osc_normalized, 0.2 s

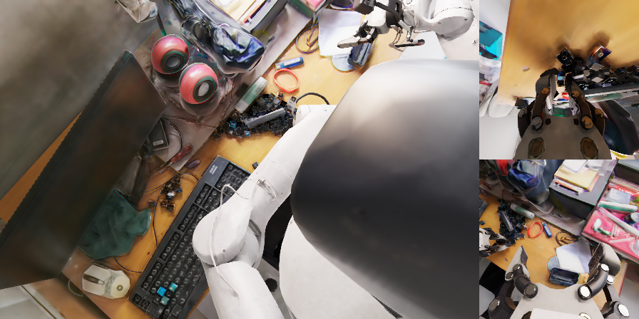R 256 -455 167, 77 29 -57, 36 -93 1, 120. L 201 -235 16, 14 -20 -97, 82 57 0, 13. Camera 202 71 1008, 8 -13 -99, -83 -55 0

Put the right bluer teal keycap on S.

[0.000, 0.000, 0.000, 0.000, 0.000, 0.000, -1.00, 0.001, 0.000, 0.011, 0.000, 0.000, 0.000, 0.88]
